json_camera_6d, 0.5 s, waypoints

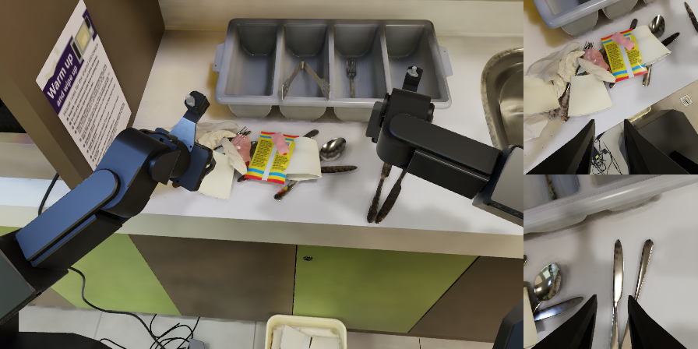R 255 -71 830, 18 17 97, 94 27 -22, 29. L -99 -22 732, 37 2 93, 84 42 -34, 29. Camera 1650, -4 -56 -83
{"right": {"position": [0.255, -0.071, 0.830], "rotation": [0.300, -0.948, 0.107, 0.937, 0.272, -0.220], "gripper": 0.029}, "left": {"position": [-0.099, -0.022, 0.732], "rotation": [0.397, -0.907, -0.139, 0.842, 0.421, -0.339], "gripper": 0.029}}

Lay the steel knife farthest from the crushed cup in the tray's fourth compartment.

{"right": {"position": [0.280, -0.020, 0.829], "rotation": [0.394, -0.907, 0.151, 0.897, 0.343, -0.278], "gripper": 0.030}, "left": {"position": [-0.099, -0.022, 0.732], "rotation": [0.397, -0.907, -0.141, 0.841, 0.422, -0.339], "gripper": 0.030}}
